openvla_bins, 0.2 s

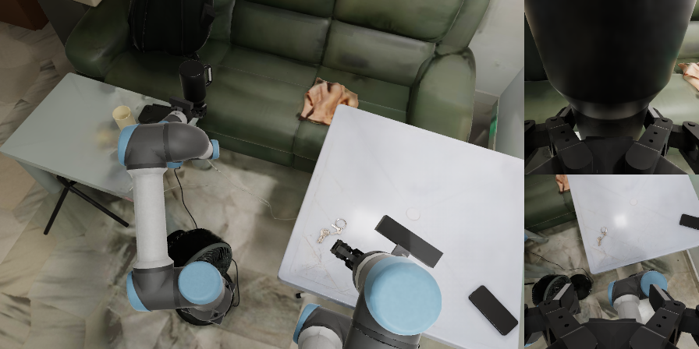R 186 166 706, 13 13 98, 81 56 -18, 85. L -282 -301 1709, 30 -53 80, 93 33 -13, 72. Camera 1645, 0 -47 -88

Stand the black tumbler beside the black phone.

128 128 128 128 128 128 255 178 133 106 127 138 148 144
